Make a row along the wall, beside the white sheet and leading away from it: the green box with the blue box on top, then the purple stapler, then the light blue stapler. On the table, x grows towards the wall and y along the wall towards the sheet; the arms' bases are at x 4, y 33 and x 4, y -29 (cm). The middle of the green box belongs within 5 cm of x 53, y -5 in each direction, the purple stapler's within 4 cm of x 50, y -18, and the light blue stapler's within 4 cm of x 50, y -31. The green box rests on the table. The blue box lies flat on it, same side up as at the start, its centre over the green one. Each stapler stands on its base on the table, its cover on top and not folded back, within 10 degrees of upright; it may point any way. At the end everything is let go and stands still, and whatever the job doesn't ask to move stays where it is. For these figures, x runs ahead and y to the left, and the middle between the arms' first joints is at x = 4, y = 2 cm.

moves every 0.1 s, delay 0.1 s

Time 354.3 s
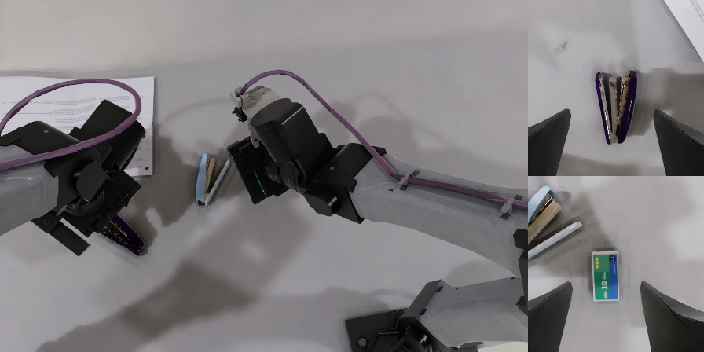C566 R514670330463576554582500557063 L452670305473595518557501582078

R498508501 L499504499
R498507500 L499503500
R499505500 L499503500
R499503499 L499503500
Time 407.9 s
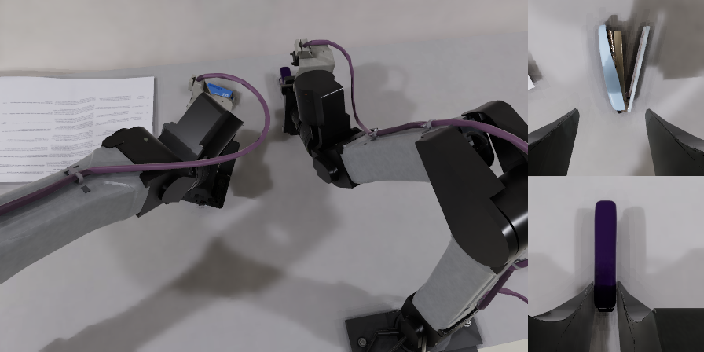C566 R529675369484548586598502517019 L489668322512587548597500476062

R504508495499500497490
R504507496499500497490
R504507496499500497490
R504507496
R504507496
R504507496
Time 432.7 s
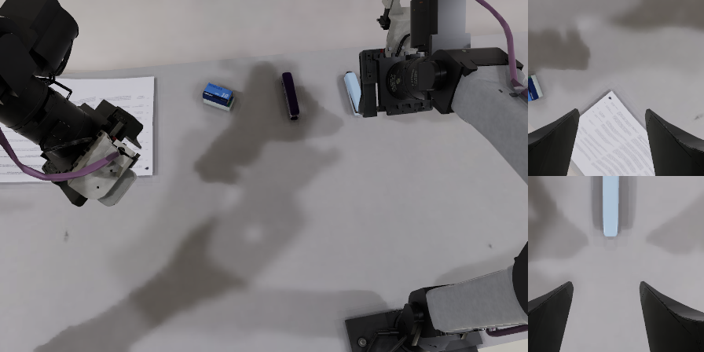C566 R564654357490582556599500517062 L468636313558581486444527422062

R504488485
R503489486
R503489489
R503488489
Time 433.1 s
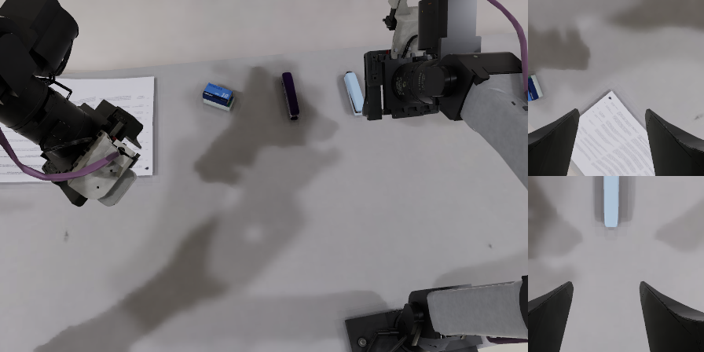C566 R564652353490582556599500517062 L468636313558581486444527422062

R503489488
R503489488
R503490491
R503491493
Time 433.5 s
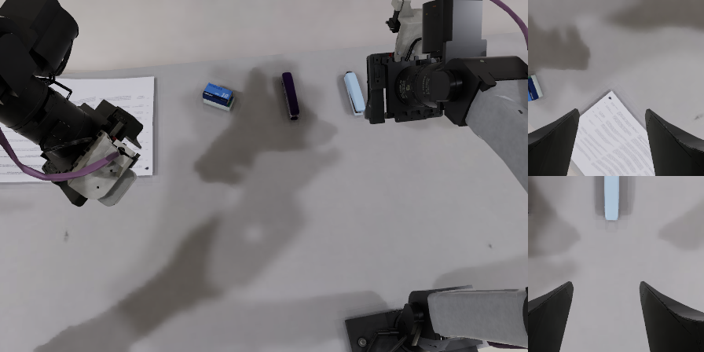C566 R565651352490582556599500517062 L468636313558581486444527422062

R502493494
R502493495
R502493495
R502493495
R502493495
R503493495
R503493495
R501494497
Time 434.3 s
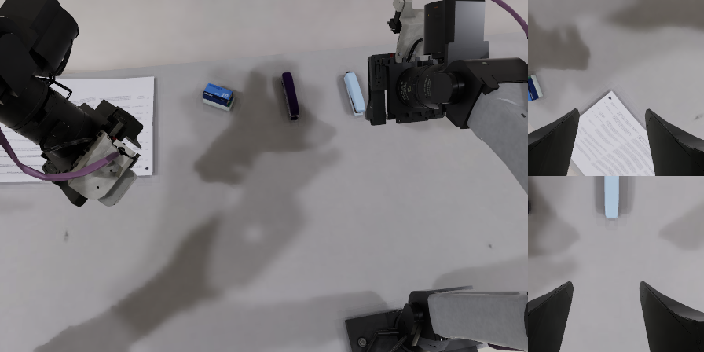C566 R565650351490582557599500517062 L468636313558581486444527422062

R501496497
R501497497
R501497497
R501497497
R501497497
R501496497
R501496498
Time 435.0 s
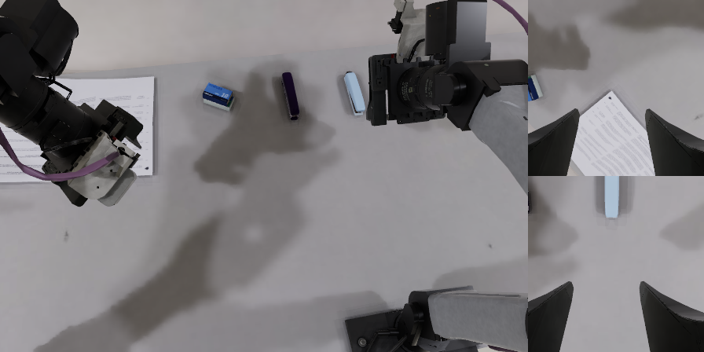C566 R565650351490582557599500517062 L468636313558581486444527422062

R501497499
hold
hold
hold
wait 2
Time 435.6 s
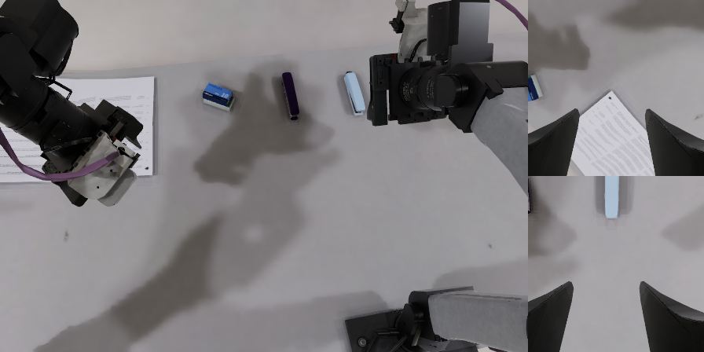C566 R565649350490581558598500517062 L468636313558581486444527422062

hold
hold
hold
hold
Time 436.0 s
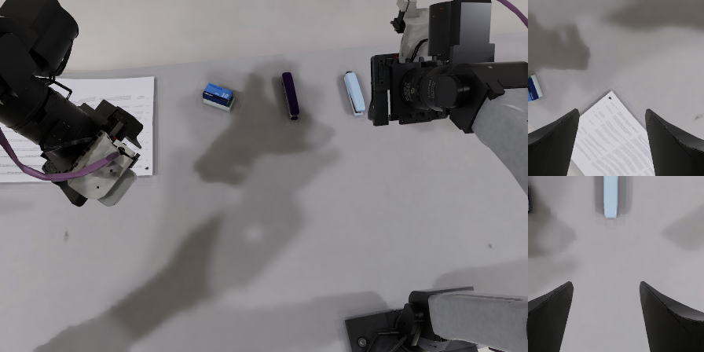C566 R565649350490581558599500517062 L468636313558581486444527422062

hold
hold
hold
hold
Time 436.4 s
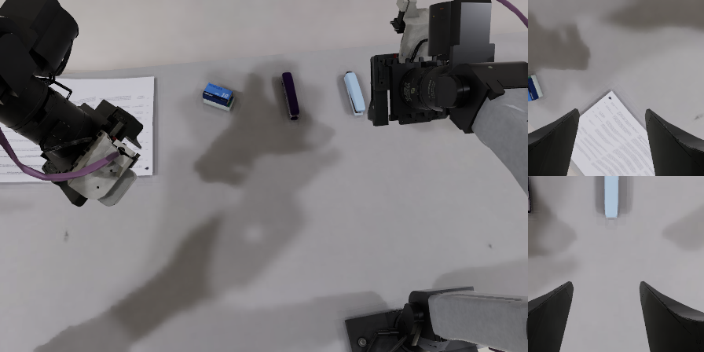C566 R565649350490581558598500517062 L468636313558581486444527422062

done
